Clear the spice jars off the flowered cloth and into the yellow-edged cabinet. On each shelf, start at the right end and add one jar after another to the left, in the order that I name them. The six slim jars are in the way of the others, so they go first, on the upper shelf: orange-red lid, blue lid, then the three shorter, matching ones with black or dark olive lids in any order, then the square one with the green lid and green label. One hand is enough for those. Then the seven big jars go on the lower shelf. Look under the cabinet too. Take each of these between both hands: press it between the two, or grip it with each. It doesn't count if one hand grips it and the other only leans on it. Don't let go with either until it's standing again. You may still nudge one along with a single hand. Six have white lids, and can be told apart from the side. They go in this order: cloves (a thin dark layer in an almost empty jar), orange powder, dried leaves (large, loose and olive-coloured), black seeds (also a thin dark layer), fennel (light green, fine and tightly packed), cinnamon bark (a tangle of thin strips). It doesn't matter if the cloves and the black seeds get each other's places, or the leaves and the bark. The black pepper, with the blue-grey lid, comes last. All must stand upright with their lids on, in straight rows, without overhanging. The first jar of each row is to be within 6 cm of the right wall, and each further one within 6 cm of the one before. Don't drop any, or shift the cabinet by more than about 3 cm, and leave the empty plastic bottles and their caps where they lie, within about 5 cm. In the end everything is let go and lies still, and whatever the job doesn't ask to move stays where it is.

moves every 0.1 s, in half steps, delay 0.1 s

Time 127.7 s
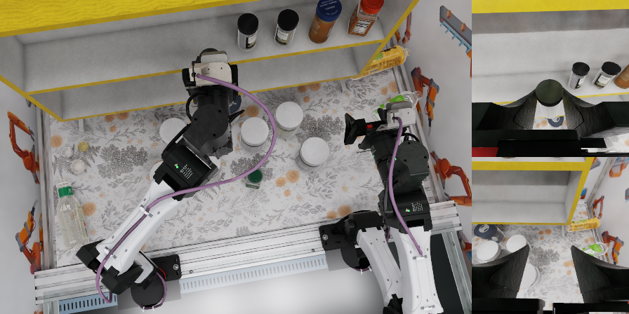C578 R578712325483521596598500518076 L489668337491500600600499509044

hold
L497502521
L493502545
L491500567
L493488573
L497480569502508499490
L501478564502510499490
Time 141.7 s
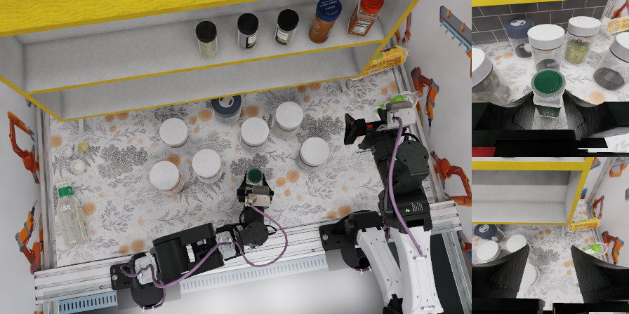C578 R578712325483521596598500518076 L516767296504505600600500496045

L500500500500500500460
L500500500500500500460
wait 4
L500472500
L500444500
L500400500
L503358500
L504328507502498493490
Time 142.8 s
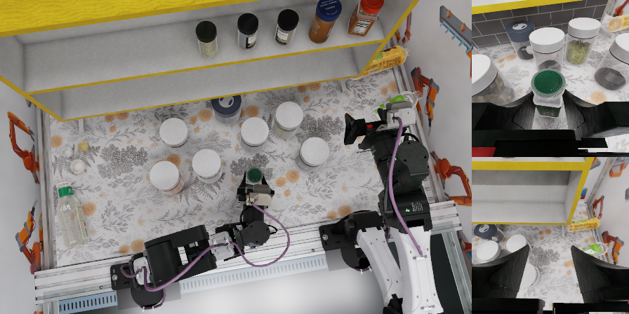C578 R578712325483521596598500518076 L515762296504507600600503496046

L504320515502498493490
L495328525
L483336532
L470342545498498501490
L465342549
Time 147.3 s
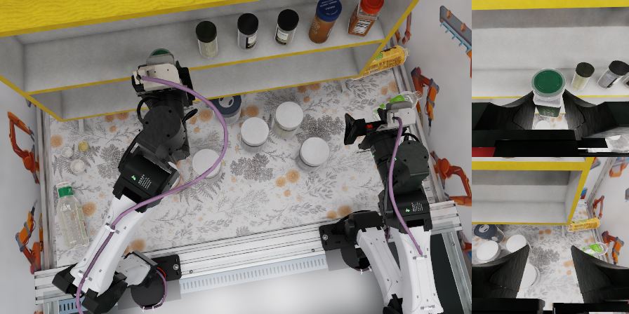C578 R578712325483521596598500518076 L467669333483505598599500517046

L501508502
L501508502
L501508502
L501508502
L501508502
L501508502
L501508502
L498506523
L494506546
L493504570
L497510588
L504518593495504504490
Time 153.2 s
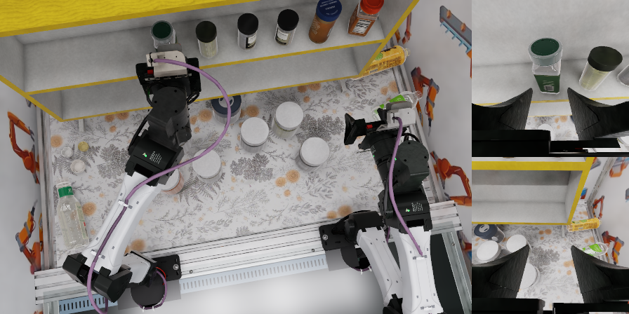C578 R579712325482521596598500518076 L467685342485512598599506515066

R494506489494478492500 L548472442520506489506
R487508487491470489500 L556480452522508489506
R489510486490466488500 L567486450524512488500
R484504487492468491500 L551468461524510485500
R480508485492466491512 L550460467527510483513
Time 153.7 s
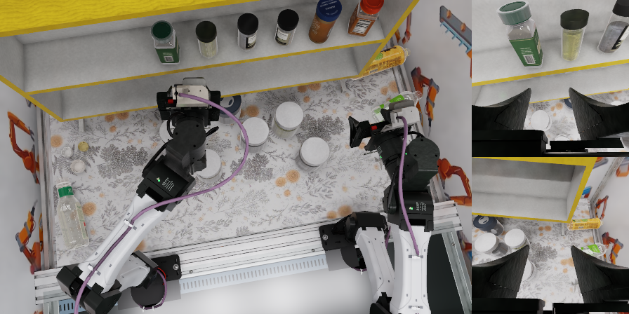C578 R581713324475525593596497526076 L477694331492514599599510506071

R478508482494464489512 L554460468528510480513
R480510482494462489507 L569474461526514481508
R480508485495468491500 L557466471525512480500
R479510484494466492500 L555468473525512480506
R479510481494466492500 L559470475523512478506
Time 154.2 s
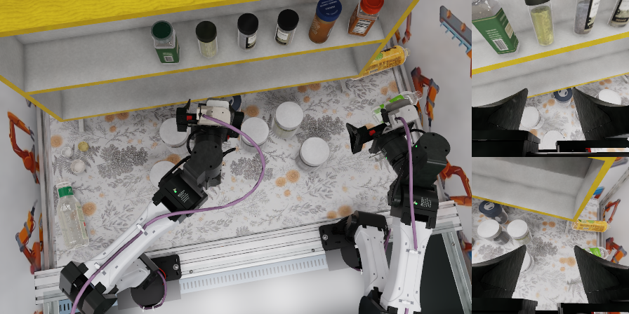C578 R580716322463530588591494541088 L488701326501511599599512498085

R484510480495464491500 L573482469522516479500
R482508481496470495500 L559472475521514478500
R481510480496470495500 L560480479519514479500
R479512478497468497500 L568488478519514479500
R482514478497468497500 L584502473516518482500
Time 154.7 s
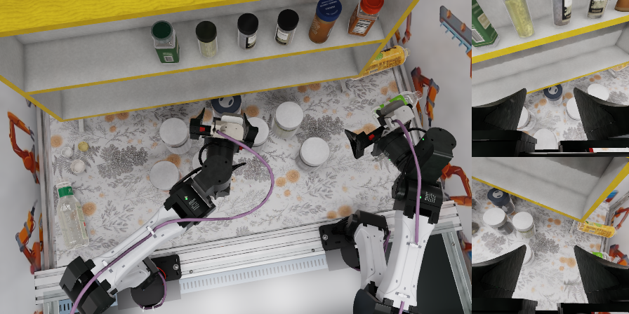C578 R579718321452533581584491554088 L497706321509508599599511490089

R482510481496472498500 L573498479514516483500
R481510480497472500500 L570502479514516483500
R482510478499470498500 L571502476516516482500
R484514477498470501500 L584512467514520483500
R484510480498474501500 L574502473513518481500
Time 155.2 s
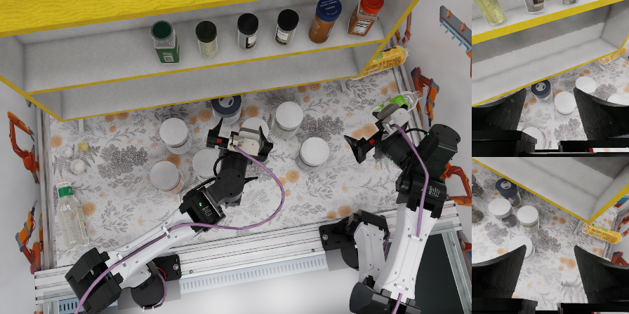C578 R578721319443535574576489564088 L507715317519506598597511481089

R482512478498474504500 L570502471513518481500
R481512477499472506500 L570500469513520479500
R483514476499472506500 L582512461512524480500
R481510477498476507500 L573504466512520483500
R480510475499476508500 L573506463510522481500
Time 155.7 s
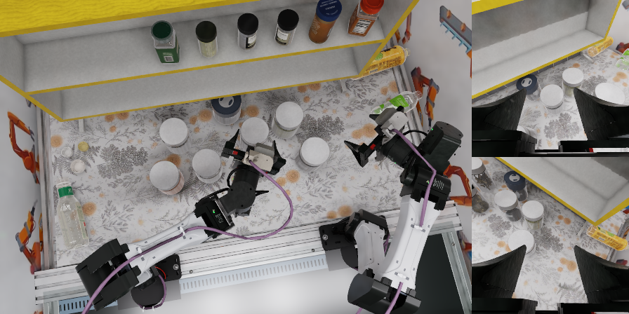C578 R578725318435536567568488572088 L517725312527506596595513472089

R480512475499476511500 L574506460512522480500
R480514472499474511500 L582516451512526480500
R480512475497478513500 L571508460510522481500
R477512472497478515500 L569506459510524481500
R476512471498480517500 L568504457511524478500
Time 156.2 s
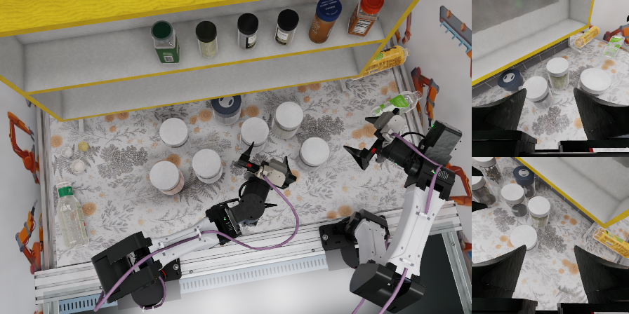C578 R578729316428536560560488579088 L525736306536507593592514463089

R475516469498478520500 L576518448511526478500
R476514471497482518500 L566512454508524481500
R472520466494484521500 L564512455509524480500
R470526463493484524500 L565508457509524477500
R467534460490484526500 L573522450509526480500
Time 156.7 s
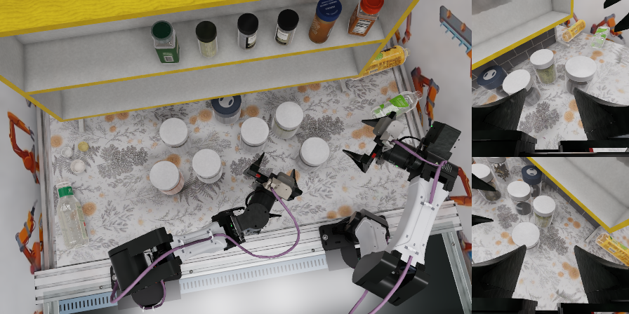C578 R577732315423533555553486584088 L533746300545506589588515454089

R471526464490486526500 L564514455508522481500
R470530463489488527500 L560516463508522481500
R468538461490490529500 L560516472508520478500
R467546457486492530500 L561528473509520480500
R469550459486496530500 L557534481509520482500
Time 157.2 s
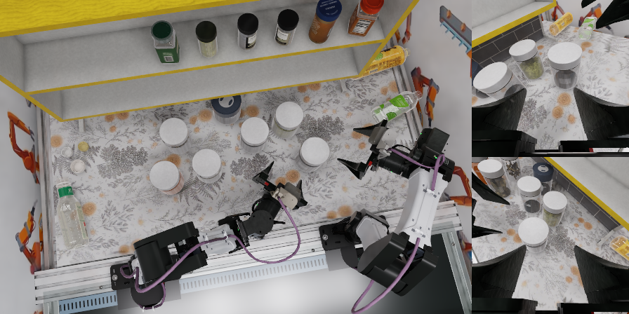C578 R575742311417529547547491588088 L539758296553507585583517447089

R472542463487498529500 L556518490509518480500
R475538466487500529500 L554500497509516477500
R480522475489502525500 L551476499510512474500
R479514478489504525500 L551466505510510471500
R481510480491504523500 L544464510510508471500
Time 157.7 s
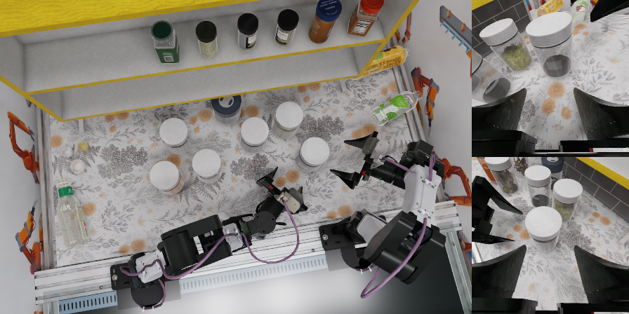C578 R573753306414526544545498589088 L543772295558510581579520441089

R483510483491506523500 L540470511510508474500
R486508486489506522500 L536472509509508477500
R486504486491506520500 L538470505509508477500
R487504487491504520500 L539466507509508477500
R486506486491504520500 L539468507509508477500
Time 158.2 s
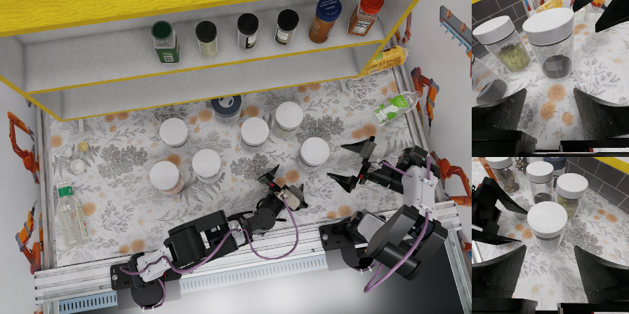C578 R572757305414524544546500589088 L544775297559509581578519441089

R486504486491506520500 L536470506508506478500
R484498487492506519500 L537466504508506478500
R487492490491506518500 L536462499508506478500
R488488492491504518500 L534458498508506478500
R487486490490504519500 L532460497508506478500
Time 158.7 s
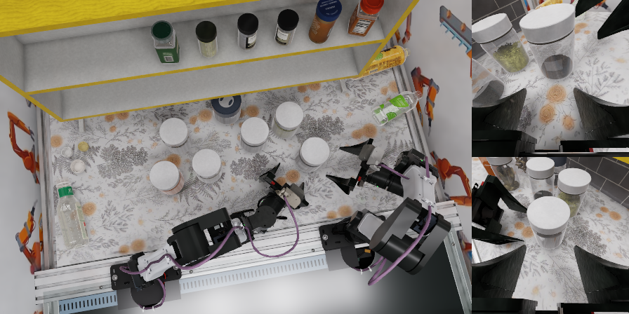C578 R572760304414524544546501589088 L545776299559509580578519441089

R485486489490504519500 L532460497508506478500
R485484489490506519500 L532460497508506478500
R485484489488504517500 L529462497506506479500
R487488487487504516500 L520470496504504483500
R490490488487502513500 L510480497504502489500
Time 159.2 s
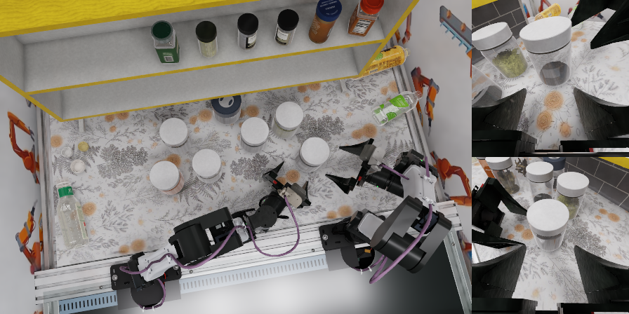C578 R571759304413520546547502588088 L548773299560503580578516440089

R491494489489502509500 L504490499502502493500
R495498491491500505500 L503498497
R498500494 L500500497
hold
hold
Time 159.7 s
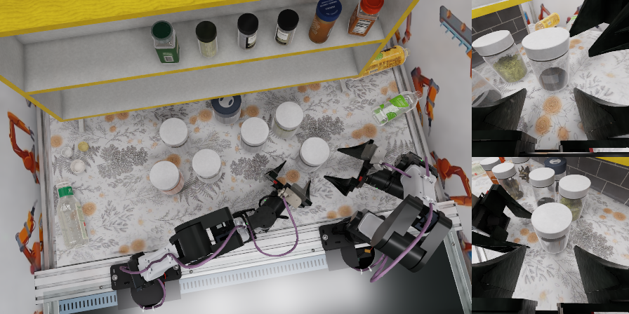C578 R570758303413518545547509588088 L549771299561499579578514440089

hold
hold
hold
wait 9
R497502505 L504506505
R492504509 L508508509
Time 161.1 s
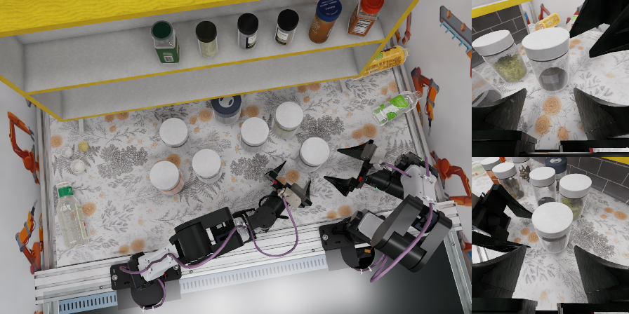C578 R570758303413518545547510588088 L549771299561499579578514439089

R486504511 L510510512
R482508510 L514510517
R483508514 L518512519
R486508517501502504500 L519512520
R485504520502502506500 L516512523
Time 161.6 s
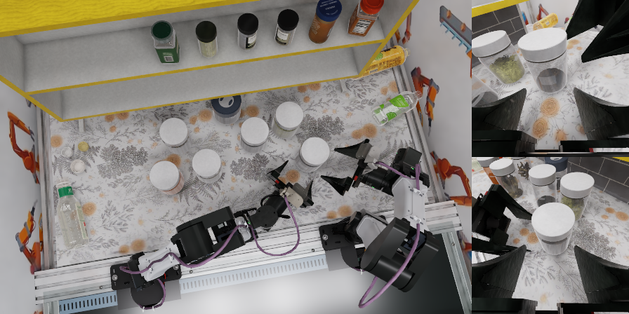C578 R568759303413521545548508588088 L551771299562499578578513438089

R485502523504502505500 L515514524
R485500525504502505500 L514514527
R483498527505502503500 L517516527
R486498527507502502500 L517514527
R487494529507502499500 L514512527
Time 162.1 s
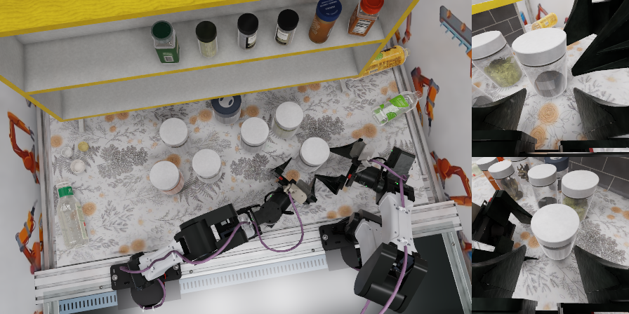C578 R564762304413519545548512587088 L554773302562499578578513438089

R490490529509502498500 L513510525
R488490526510502497500 L513508525
R488492523512502498500 L513510525
R487492521512502498500 L513510525
R487492521512500498500 L513512525
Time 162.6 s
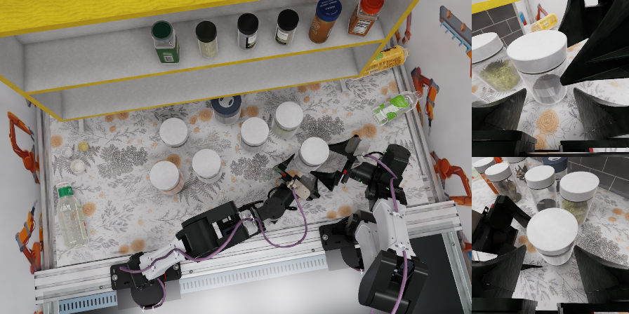C578 R561762307413519546549513586088 L556773305562499578578513438089

R484490521512500498500 L513512525
R488492517512500498500 L511510522
R492492512510500500500 L510510515
R494494508508498501500 L509508511
R495494507510498500500 L508508509
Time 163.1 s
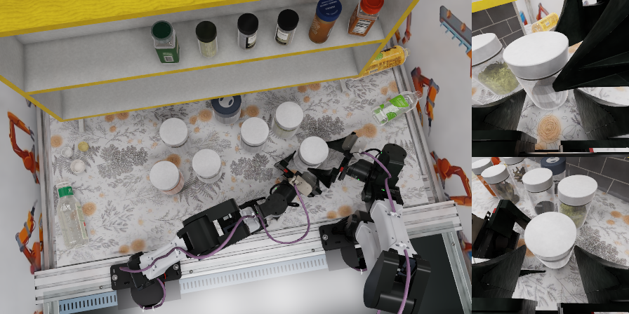C578 R560762309414519547549513586088 L557773307562499579578513439089

R495496507510498500500 L508508509
R495496504509498498500 L508508509
R497496505509498498500 L506508508
R498494504507498499500 L503506503
R498496504507498499500 L501504502
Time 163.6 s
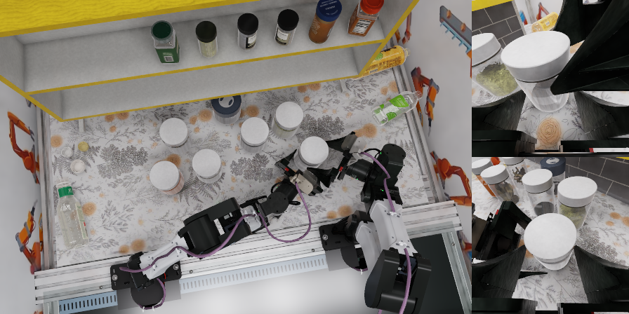C578 R559762309414519547549511586088 L558774308561499579578514439090

R498496501
hold
hold
hold
hold
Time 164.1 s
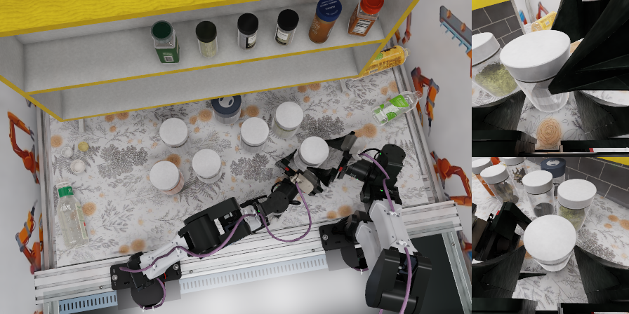C578 R559761310414518547549509587088 L558774309562500579578514439090

R498498501 L498502501
R495498504 L495502504
R495498504 L495502504
R498500504 L495500504
R501502504 L497498503
R501504502 L497498503
R501504502 L497498503
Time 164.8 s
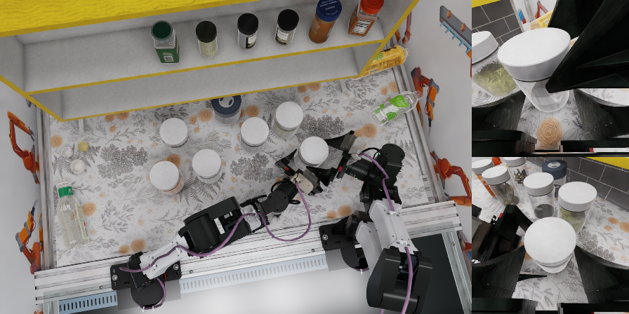C578 R558761310413517546548508587088 L558775309562500578577514438090

R501504502 L497498503
R501504502497502500479 L497498503500498500477
R501502502499502498479 L497498503500498500477
R500502500498500501485 L500498500500500500485
R500502500498500501485 L499498498500500500485
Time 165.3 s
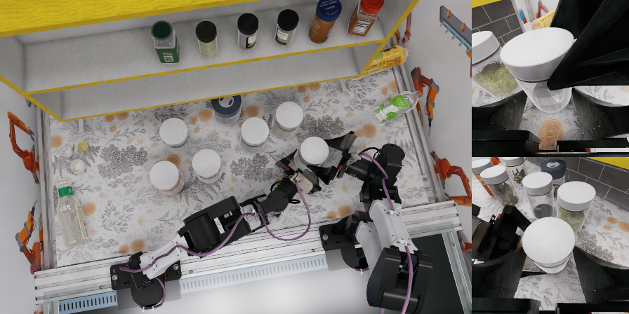C578 R558761310413518547549508587082 L557775309562500579578514439083

R500502500498500501485 L499498498500500500485
hold
hold
hold
hold
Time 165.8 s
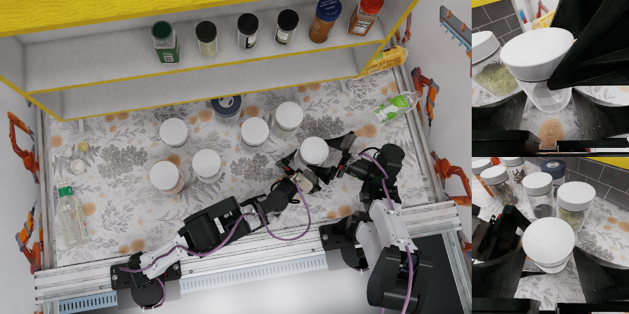C578 R558761310413517547549508587082 L557775309562500579578514439083

R500480500 L500480500
R500462500 L500460500
R505428491502504506490 L503426495500504500490
R509392485505506512490 L505390488503506500490
R515364477511512520490 L513362484504512499490
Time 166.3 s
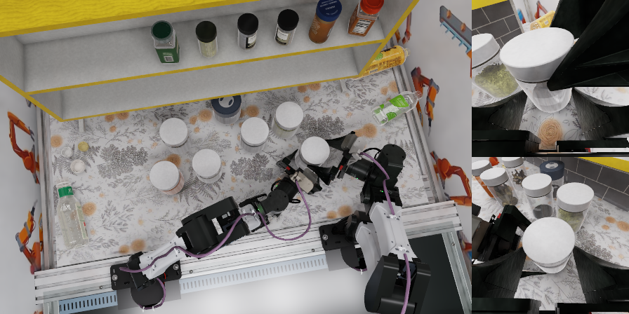C578 R559758310415517549551508586082 L558772309563501577576514437083

R522352474512514524490 L517350483505518496490
R520364484512512524490 L518360493506516495490
R516372497513508523490 L515370506505514493490
R509388508518504516490 L514388514505510491490
R506396511521504513490 L512396518505508491490
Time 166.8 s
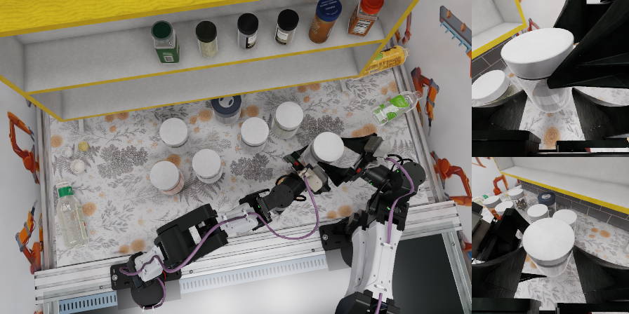C578 R563739308420503559559512580082 L561753307571502571570515430083

R503406510523502512490 L510406518505508491490
R503412510523500512490 L508412519506508492490
R503414513523502512490 L507414521505508493490
R503412513526502512490 L508414522505508493490
R500404518533502515490 L506406529505508493490
